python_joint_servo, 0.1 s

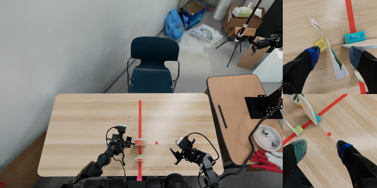R joints -57 60 40 120 58 38 -27, 217 -203 255, 51 56 -65, 73 -69 -1, 45. L joints -14 -30 39 110 -29 31 69, 290 76 155, 48 -17 -86, -22 -97 7, 46. Camera 1 -19 1253, 48 -1 -88, -2 -100 0
right.servo_j([-0.990, 1.043, 0.700, 2.096, 1.017, 0.661, -0.475])
right.gripper.move(0.045)
left.servo_j([-0.252, -0.523, 0.684, 1.913, -0.510, 0.548, 1.200])
left.gripper.move(0.046)

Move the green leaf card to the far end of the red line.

right.gripper.move(0.046)
left.servo_j([-0.233, -0.509, 0.664, 1.910, -0.493, 0.528, 1.206])
left.gripper.move(0.000)
